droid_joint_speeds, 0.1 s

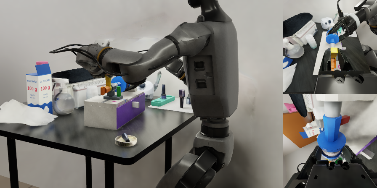R joints -16 2 19 -26 102 -7 -67, 315 -1 129, 70 45 -55, -59 -8 -80, 51. L joints -42 63 -25 4 -43 21 -67, 305 96 174, 17 -88 -43, -98 -19 -1, 16. Camera -322 1008 340, 47 -86 -21, -88 -48 1

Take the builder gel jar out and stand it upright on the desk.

[-0.01, 0.00, 0.00, 0.01, 0.00, -0.02, 0.00, 0.89, 0.09, 0.04, 0.02, 0.16, 0.02, -0.22, -0.12, 0.94]
